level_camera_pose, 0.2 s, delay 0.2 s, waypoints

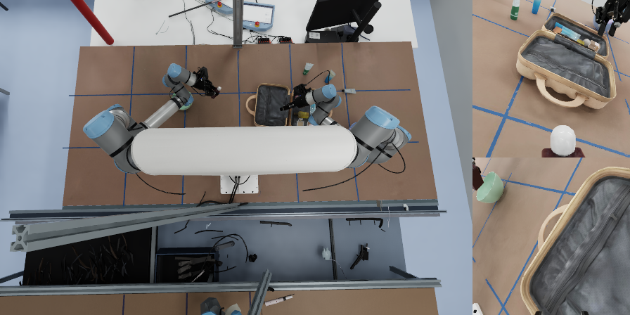R 305 1437 582, -66 75 -1, 65 58 48, 39. L -130 1419 690, 73 68 -9, 18 -31 -94, 39. Camera 1620, 0 98 18, 100 0 0
R576859396434575499565558548039 L468855422573568491518469406039

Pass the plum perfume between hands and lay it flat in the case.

R555844406409541492520559578040 L506838419597523497508454411000
